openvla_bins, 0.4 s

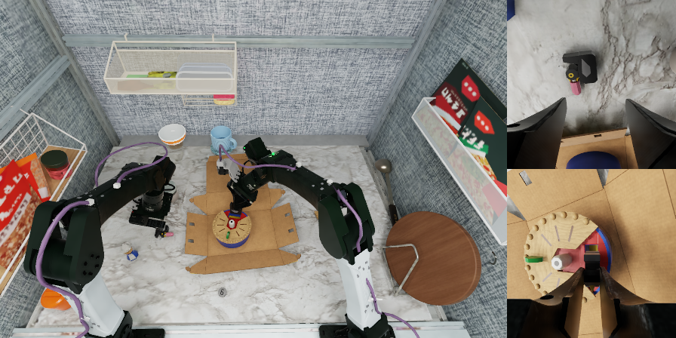R -58 118 827, -71 50 50, 18 -56 81, 16. L -302 164 821, -34 55 76, 4 -80 60, 64. Camera 806, 1 -65 -76

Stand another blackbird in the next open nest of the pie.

128 128 128 127 129 129 0 128 128 128 128 127 129 192
